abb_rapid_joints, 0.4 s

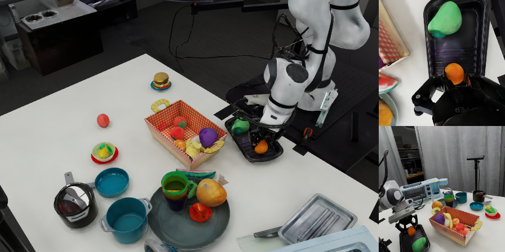R joints 8 9 -5 -159 -47 168 -15, 362 37 37, 6 -16 -98, -90 42 -12, 45. Camera 1099 473 878, -49 -55 -67, -75 66 1
MoveAbsJ [7.7,9.4,-4.6,-159.2,-46.8,168.4,-15.1], vmax, fine, tool0;
g_MoveTo 45.1;

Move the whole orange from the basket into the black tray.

MoveAbsJ [7.4,11.7,-4.1,-157.3,-45.9,169.9,-16.1], vmax, fine, tool0;
g_MoveTo 64.0;
